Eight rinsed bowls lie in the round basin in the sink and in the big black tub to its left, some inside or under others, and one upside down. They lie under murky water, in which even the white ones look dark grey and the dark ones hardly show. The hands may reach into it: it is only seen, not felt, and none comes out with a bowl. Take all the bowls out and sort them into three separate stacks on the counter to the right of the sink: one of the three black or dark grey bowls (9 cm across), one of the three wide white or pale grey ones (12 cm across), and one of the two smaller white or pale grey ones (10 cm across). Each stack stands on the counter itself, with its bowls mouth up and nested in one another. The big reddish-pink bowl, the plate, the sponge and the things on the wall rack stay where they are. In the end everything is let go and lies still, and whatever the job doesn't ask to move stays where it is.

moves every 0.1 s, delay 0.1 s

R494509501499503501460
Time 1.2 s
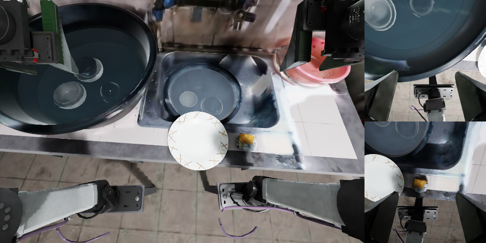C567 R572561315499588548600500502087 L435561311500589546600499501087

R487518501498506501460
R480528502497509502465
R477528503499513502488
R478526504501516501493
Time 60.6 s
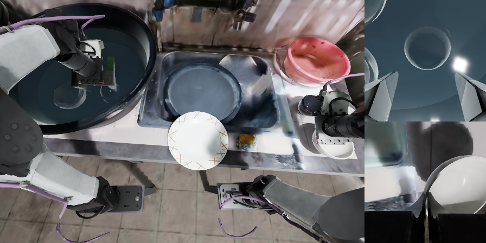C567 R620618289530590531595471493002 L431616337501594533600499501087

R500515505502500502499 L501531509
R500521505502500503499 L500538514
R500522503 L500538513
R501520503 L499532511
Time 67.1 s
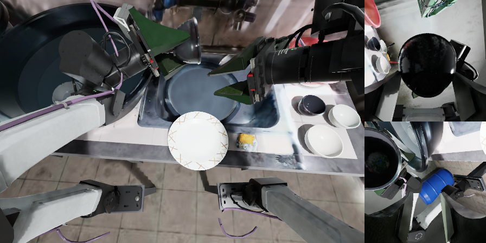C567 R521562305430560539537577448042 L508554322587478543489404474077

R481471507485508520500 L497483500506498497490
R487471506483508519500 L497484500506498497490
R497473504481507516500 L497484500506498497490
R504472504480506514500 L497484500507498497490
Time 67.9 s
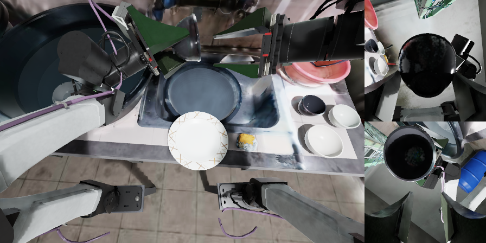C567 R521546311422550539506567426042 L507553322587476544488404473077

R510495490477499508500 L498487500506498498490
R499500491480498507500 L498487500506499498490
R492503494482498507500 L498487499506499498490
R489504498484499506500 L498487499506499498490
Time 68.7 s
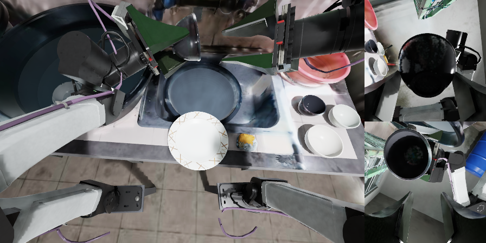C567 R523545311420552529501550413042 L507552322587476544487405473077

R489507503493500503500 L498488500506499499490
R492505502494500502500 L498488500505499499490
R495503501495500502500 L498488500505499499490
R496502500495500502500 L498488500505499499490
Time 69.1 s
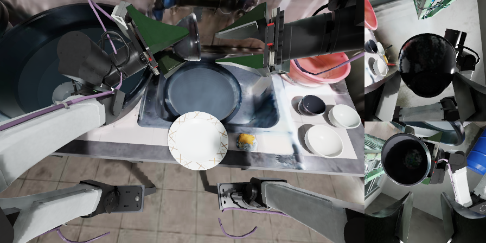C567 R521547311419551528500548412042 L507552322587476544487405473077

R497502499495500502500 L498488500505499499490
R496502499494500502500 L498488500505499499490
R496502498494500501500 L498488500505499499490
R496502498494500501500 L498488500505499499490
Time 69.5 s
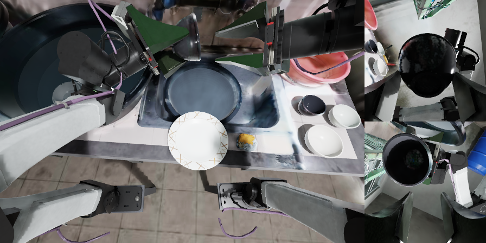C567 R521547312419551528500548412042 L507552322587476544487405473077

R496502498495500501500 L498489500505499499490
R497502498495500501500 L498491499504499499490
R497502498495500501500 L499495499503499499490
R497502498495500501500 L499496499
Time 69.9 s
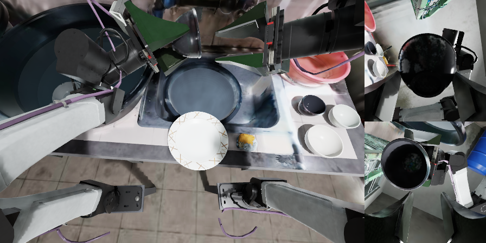C567 R521547312419551528500548412042 L507550322586474543486406470077

R497502498495500501500 L499497500
R496502498495500501500 L498498500
R497502498495500501500 L498498500
R498502498496500501500 L499498500
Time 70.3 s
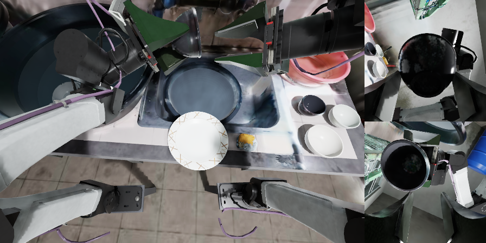C567 R521547312419551528499547412042 L507550322586473543486406469077

R499502499496500501500 L499498500
R499503499496500501500 L499498501
R499503499496499501500 L498498501
R499503499497499501500 L498498501
R499503499497499501500 L499498501
R499502499496500501500 L499498500
R499503499496500501500
R499503499496500501500 L499498501
R499503499497499501500 L499499500
R499503499497499501500 L499498500
R498503502 L499499500
R497504505498500501500 L500500500500500500490
R493507507496499501500
R490511509494499501500
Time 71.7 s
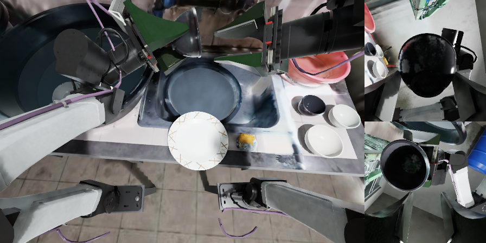C567 R520547312418551528499547412042 L507550322586473543486406469077

R487514510493499501500
R487517512493500500500
R491515512494501500500
R492513511496501499500
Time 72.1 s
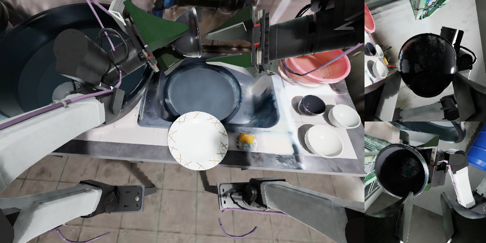C567 R516549313417551524501544410042 L507550322586473543486406469077

R492513511497502499500
R491513510497501499500
R491513509497502499500
R493509509498502499500
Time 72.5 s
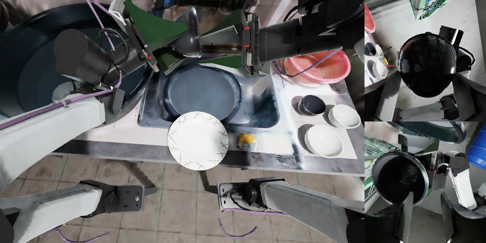C567 R513551314417550523501543410042 L507550322586473543486406469077

R493510508498502499500
R493508506
R495508505
R497505505
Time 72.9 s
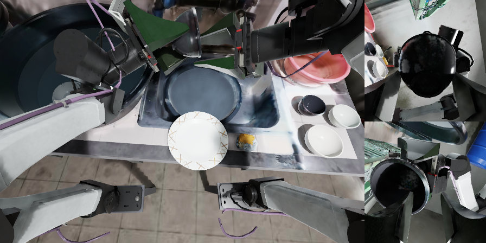C567 R511553315417551523501542409042 L507550322586473543486406469077

R499503504
R499503503
R499503503
R500504502
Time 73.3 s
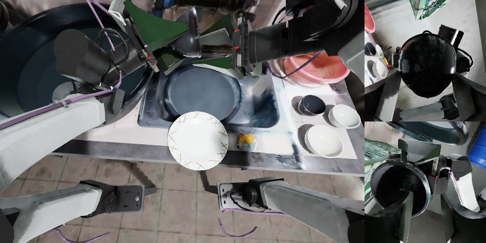C567 R511553315417550523500542409042 L507550322586473543486406469077

R500503502
R500503502
R500504502
R500504502
R500504502
R500504502
R500504502
R500503502
R499502501
hold
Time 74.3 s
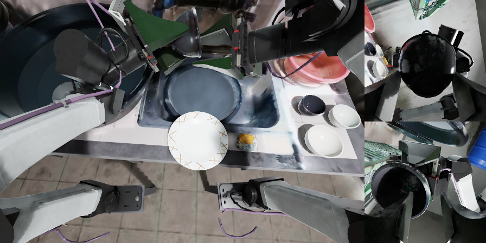C567 R511553316417551524500542409042 L507550322586473543486406469077

hold
hold
hold
R500501501499500500460
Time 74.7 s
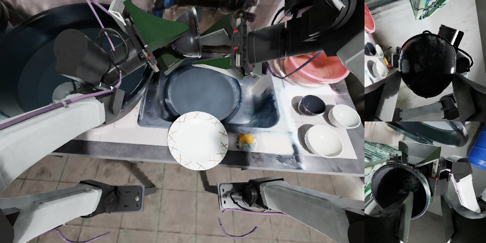C567 R511553316418552524500541409042 L507550322586473543486406469077

R500501501499500500460
R500501501500500500477
R500501500500499500495
R500501500500499500495
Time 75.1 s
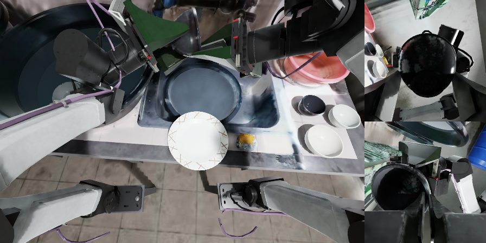C567 R511554316418552524499541409006 L507550322586473543486406469077

R500501500500499500495
L500500500500500500514
L500500500500500500511
L500500500500500500510
hold
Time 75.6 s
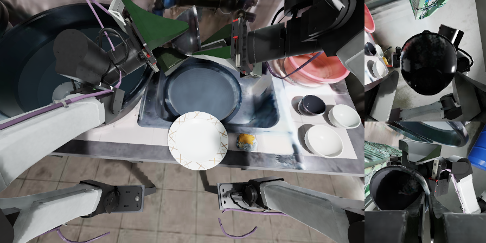C567 R511554316418552524499541409005 L507549322586473543486406468086

hold
hold
R510499502 L491503496
R520497503499500499496 L482506491
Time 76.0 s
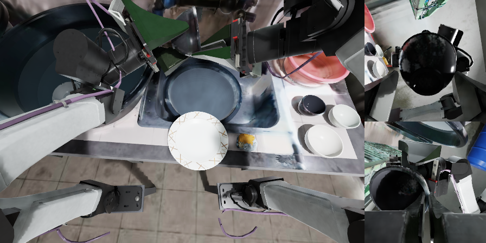C567 R511554316418552523500541409005 L507549322586473543486406468086

R533498503501501497496 L477508488499500502500
R542499501503501495496 L476509484497501503500
R543501495504500494496 L480508482497502505500
R541505493504498491496 L484509491493502508500
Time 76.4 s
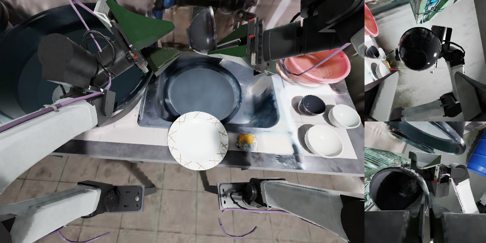C567 R522556319422556527499542409005 L500549322584472546488407466086

R540510491504498489496 L487513503489500511500
R540514492505499487496 L489516514485499514500
R530512492503499489496 L494514511488500512500
R530514494503500488496 L485519506488500512500
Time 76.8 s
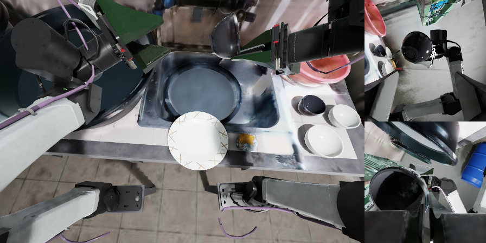C567 R536560319429563531504548412005 L494548325584482551497404471086

R533516496503500487496 L476526501486500513500
R541520498503502486496 L467527501486499514500
R532515497501502489496 L477520496489501511500
R531517497501501488496 L478522490488502511500
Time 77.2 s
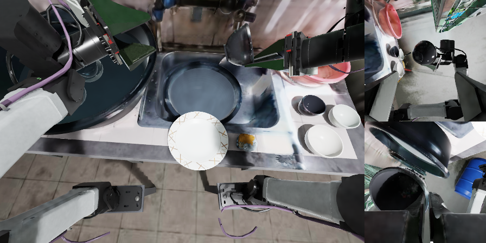C567 R545564319436569535508551414005 L485552329582495558508402480086

R533519496500501488496 L475525487487503512500
R541523497500503486496 L468525486486502513500
R532519497499502489496 L476521486489503510500
R532520496499502488496 L479524482487504509460
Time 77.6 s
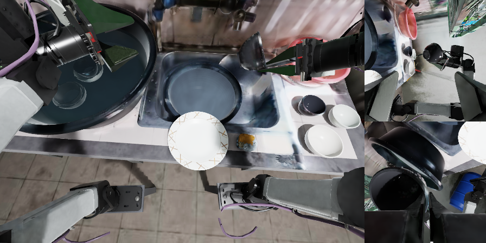C567 R555569319446575539512552416005 L475555331578509562520403488086

R535521496499502487496 L477528482485504509460
R544524497499503485496 L470529483484503509460
R535520498498502488496 L477527485486503506471
R536519499498502487496 L480531481484504505478
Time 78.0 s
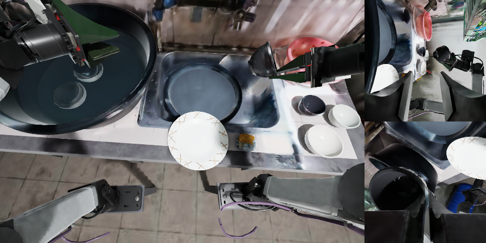C567 R565574318456580540516551415005 L464558331573523565533406496034

R538519498499502486496 L478530480484504505492
R547520498499504484496 L471527483484502507500
R538516499499503487496 L478523483486501504500
R538517498498502486496 L480525481485501504500
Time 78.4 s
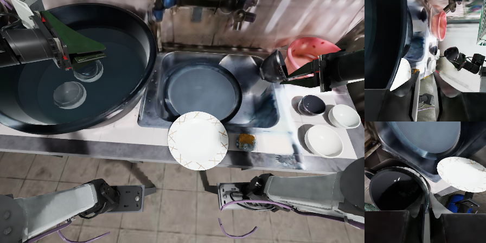C567 R576579318466585540520548415005 L454564330568536564542409506019

R541517498498502485496 L478525481485501505500
R548518498498504483496 L470525484484500507500
R540514498499503486496 L478522484486500504500
R541514498499503485496 L480522482485500503500
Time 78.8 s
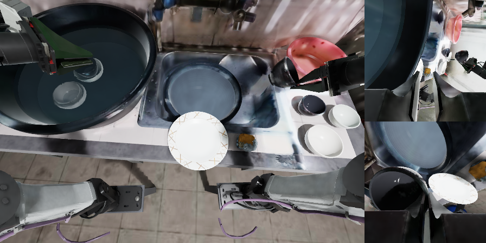C567 R586583318478589539524544414005 L443569329561548563551415516019

R544515498498503484496 L479522482485500504500
R551518497497504482496 L470523484484499505500
R541515497497504486496 L479520485486500503500
R542515497498504485496 L481521483486500502500
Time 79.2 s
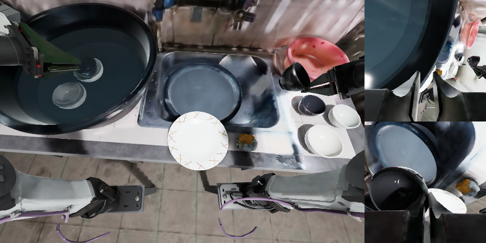C567 R597587317491592539528540413005 L433574328553560561559423525019

R545515497498504484496 L480521482485499503500
R552517496497505482496 L472521483484498504500
R544514497497504485496 L480518485486498502500
R544514497497504484496 L481520484486499502500
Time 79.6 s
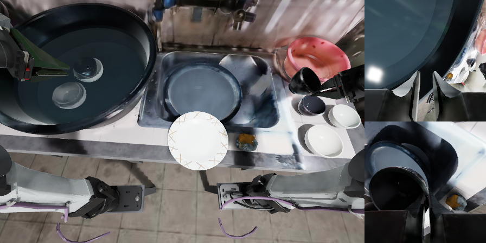C567 R608591317503593538531535412005 L422578327543570557565432534019

R547514497498504483496 L480521483485499502500
R554516495497505481496 L472522484484498503500
R546513496498505484496 L480520485486498501500
R545516497498505484496 L481521483486498501500
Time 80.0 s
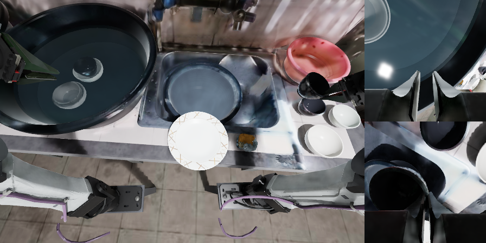C567 R618595316515592536533530410005 L411583326533578553570442542019

R545518497498505484496 L479521483485498502500
R550522496498505483496 L471523484484497504500
R543523497498505485496 L467526483483496505500
R534521498499504487496 L468528481482496505500
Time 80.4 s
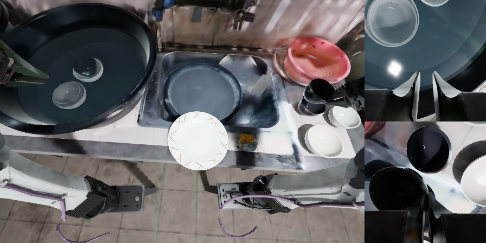C567 R628602316526590534535524409005 L400587326522585548573453551019

R526518500500504489496 L469527481482497505500
R522511500501504491496 L475531484483497503500
R520505500501504493496 L483534486485498501500
R518500499501504494496 L490535488487499499500
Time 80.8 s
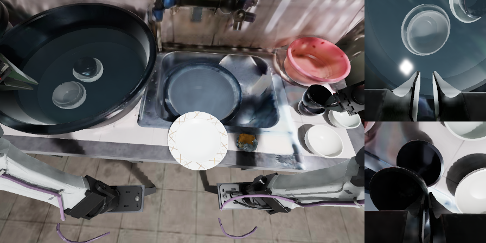C567 R631608316531589533536522409005 L387594324508593537574469560019

R516499498500504495496 L492531491489499499500
R514500497499504495496 L495528492492500498500
R513500497499503496496 L500527494493500496500
R513499497500503496496 L505527494494500495500
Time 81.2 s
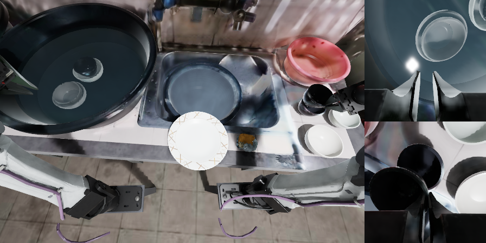C567 R632608316532589534536522409005 L383598324503594533574475563019

R513499497500503496496 L507528494494501494500
R513499497500504496496 L510529494494501493500
R513499498500504496496 L510526495494501493500
R513499498500504496496 L510527495494501493500
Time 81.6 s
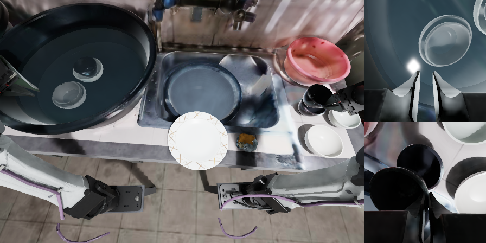C567 R632608316532589534536522409005 L382601324502594533574477563019

R513499498500504496496 L510526495494500492500
R513499498500504496496 L511525494494500492500
R513499498500504496496 L512522493495500492500
R511499498500503496496 L513520492495500492500
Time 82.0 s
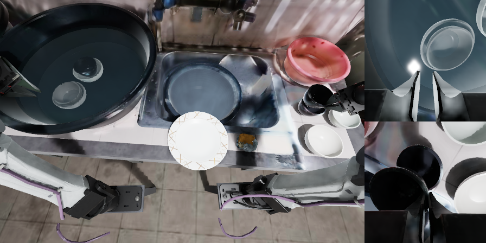C567 R633608316533588533535521409005 L381603325501595533574477563019

R508499498500503497496 L513518492495501492500
R505499499 L513515492495501492500
R502499499 L513515492495500492500
L513515492495500492500
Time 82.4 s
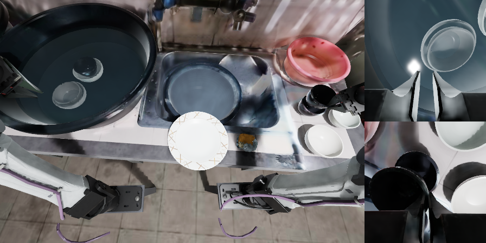C567 R635608315536588533534520408005 L381604325502595532574477563019

L513515492495500492500
L513515492494500492500
L513515492494500492500
L513515492495500492500
L513515492495501492500
L513515492495501492500
L513515492495500492500
L513515492494500492500
L513515492494500492500
L513515492495500492500
L513515492495501492500
L513515492495501492500
L513515492495500492500
L513515492495500492500
L513515492494500492500
L513515492494500492500
L513515492495500492500
L513515492495501492500
R504500499498500502496 L508513494496500495500
R507500497495500504496 L504511496496500498500
R509507497493499505496 L506514496496500497500
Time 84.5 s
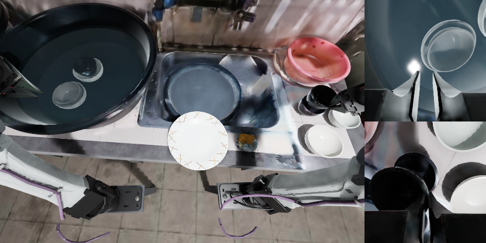C567 R636608315536588532533520408005 L381604325501595533574478563019

R509515497492499506496 L511517494495500494500
R503521497493498505496 L516521493494501492500
R500521497495498504496 L520524492493501490500
R499512499497497502496 L521527492492501490500
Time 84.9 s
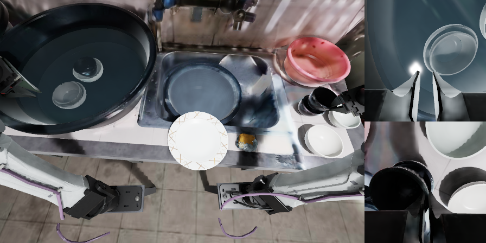C567 R639611315534590528531517406005 L380605325499594533575479563019

R499508499498497501496 L522530493492501490500
R499508499498498501496 L520532495493500490500
R499508499498498501496 L518532495493500491500
R499507499498498501496 L516530496494500491500
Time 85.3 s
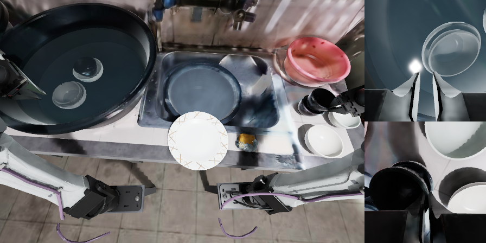C567 R639612315533590527531517407005 L382608325501595531575479563019

R499507499498498501496 L516528496494500492500
R499507499498498501496 L516527496494500492500
R499507499498498501496 L516524498496500492500
R499507499498498501496 L514522500497501493500
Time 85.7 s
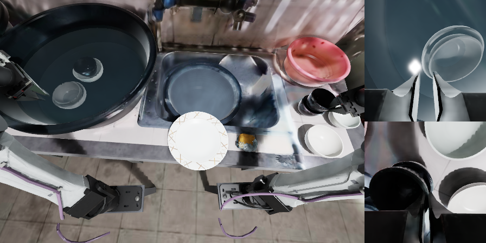C567 R639612315533590528531517407005 L382612326501595531574479563019

R499506499498498501496 L514520498497501493500
R499506499498498501496 L515519496496501493500
R499506499 L517519494495501492500
R499505499 L517519493494500492500
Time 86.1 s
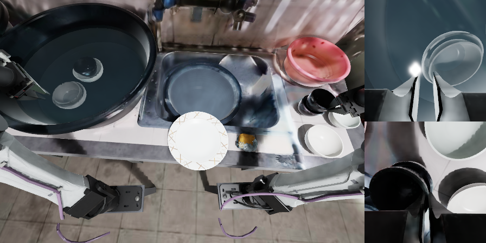C567 R639613315533590527532517407005 L381612328499595532575479563019

R499505499 L517518493494500492500
R499505499 L517518493494500491500
R499505499 L517518493494501491500
R499505499 L517518493494501491500
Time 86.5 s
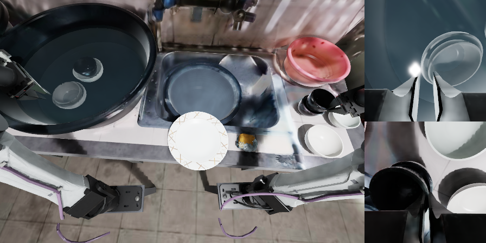C567 R639613315533590527532516407005 L381612328499595532575479563019

R499504499 L517517492495501492500
R499503500 L517516492495501492500
L517516492495501492500
L517515492495501492500
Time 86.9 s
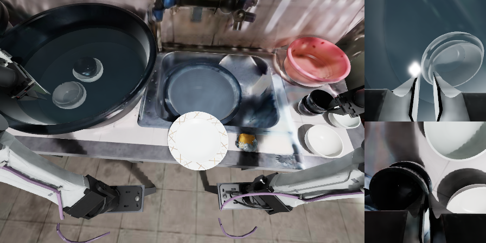C567 R639614315532591527533516407005 L381613328500595532574479563019

L516516492495501492500
L517515492495501492500
L515513494495501493500
L514512494496501493500
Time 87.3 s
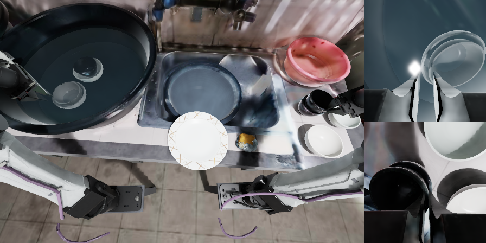C567 R639614315532591527533516407005 L382614327500595531574479563019

L514512494496501493500
L514512494496500493500
L514512494496500493500
L514512494496500493500
L513511494496501493500
L513511494496501493500
L512510495496501494500
L512509495497501494500
